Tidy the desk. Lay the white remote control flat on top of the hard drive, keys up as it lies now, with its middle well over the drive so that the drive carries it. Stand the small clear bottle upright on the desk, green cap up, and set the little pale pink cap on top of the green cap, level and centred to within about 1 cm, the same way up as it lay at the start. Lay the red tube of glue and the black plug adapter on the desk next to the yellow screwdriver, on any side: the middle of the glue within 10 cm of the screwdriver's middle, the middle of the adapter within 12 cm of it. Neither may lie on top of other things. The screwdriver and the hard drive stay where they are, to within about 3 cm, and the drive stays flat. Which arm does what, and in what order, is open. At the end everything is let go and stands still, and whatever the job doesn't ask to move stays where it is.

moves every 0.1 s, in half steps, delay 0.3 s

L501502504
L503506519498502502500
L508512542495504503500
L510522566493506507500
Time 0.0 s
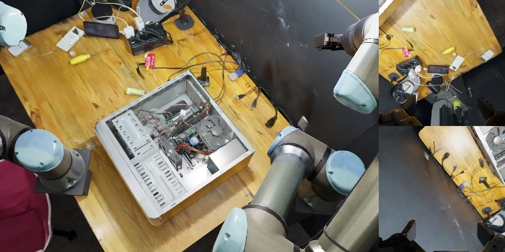C567 R596678380503587549400499508088 L388681424503588547400499508087

L511532587491508509500
L511548605488512510500
L508564623486514510500
L506584636484514510500
L501604646482514510500
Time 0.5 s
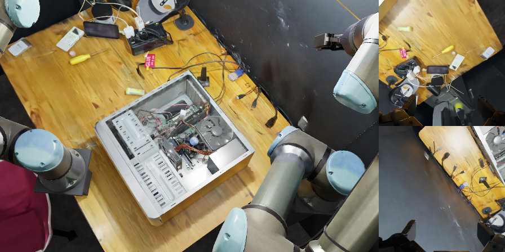C567 R596678380503587549400499508088 L390686436501591542401495513087

L492628650482516510500
L484652649480518509500
L472676646481518507500
L466694636479518505500
L455712623479518503500
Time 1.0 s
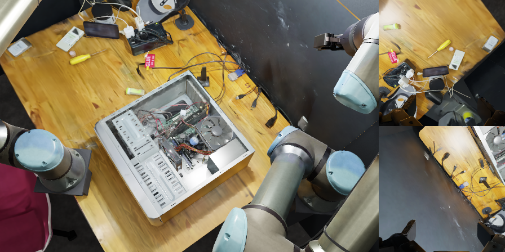C567 R596678380503587549400499508088 L390708467498595530404490525087

L450724606479518503500
L443734586481518503500
L440734566482516501500
L441728546484516500500
L443716528484514498500
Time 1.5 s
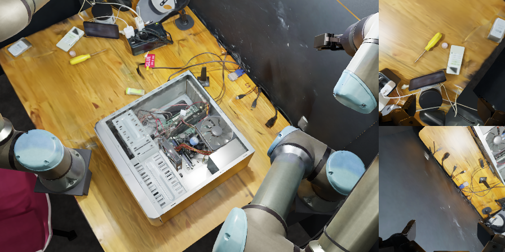C567 R596678380503587549400499508088 L381753495498599515409492540087

L448698512486514498500
L453674501488510498500
L462644494490508499500
L473608492494506497500
L482566495496504497500
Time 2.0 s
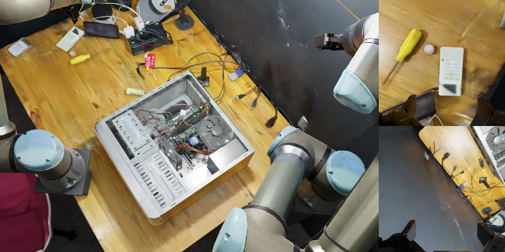C567 R596678380503587549400499508088 L368801504499600503414498551087

L492530497
L498508500
hold
hold
hold
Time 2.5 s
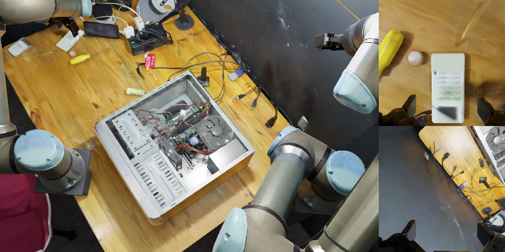C567 R596678380503587549400499508088 L364819503501600500416501554087

L498512500
L496520497
L494528499500498500500
L494526499
L494526499500496500500
L494524499
L494524499500496500500
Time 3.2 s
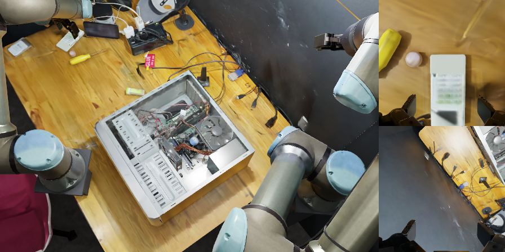C567 R596678380503587549400499508088 L363823502501600500416501554087

L494526499
L496524499
L498524500
L500518500
L500514502
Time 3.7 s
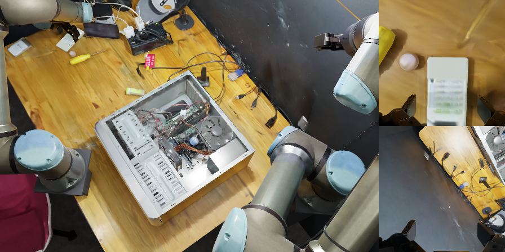C567 R596678380503587549400499508088 L362828502501600499415501552087

L500506502500498500462
L500504502500498500462
L500500502500498500463
L500500502500500500477
L500488500500500500488
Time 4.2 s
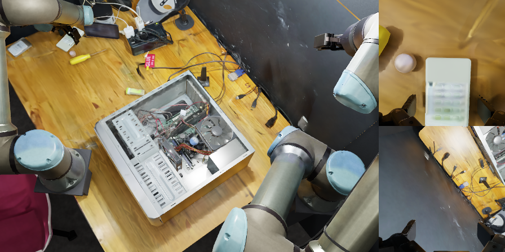C567 R596678380503587549400499508088 L362831502501600499414501551080

L500478500500500500488
L500468500500500500488
L499464504
L500466502
L500464502
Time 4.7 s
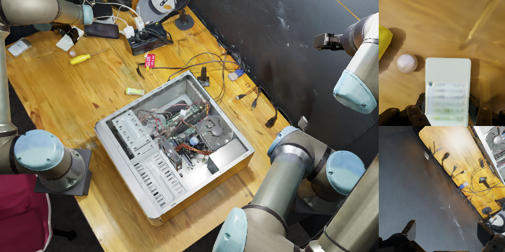C567 R596678380503587549400499508088 L362830501501600499414501551062

L500466502
L500464502
L500466502
L500464502
L500476502
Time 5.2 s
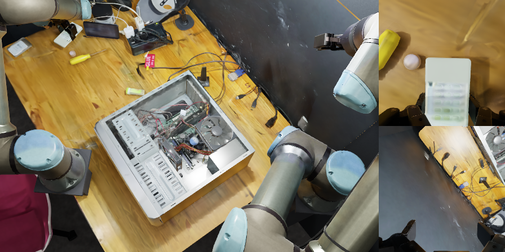C567 R596678380503587549400499508088 L362823501501600499414501551062

L500486502
L500496502
L500496502
L500496502
hold
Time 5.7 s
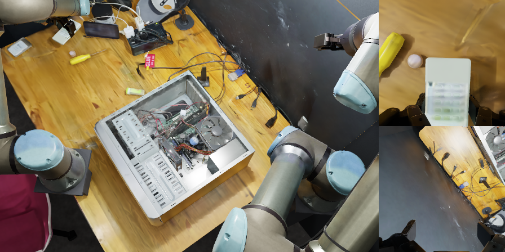C567 R596678380503587549400499508088 L362818502501600499414501551062

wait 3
L474500498
L408504490500506500490
L324510476500510500490
L262518454500514500490
L245520434500512500490
L274518426500512500490
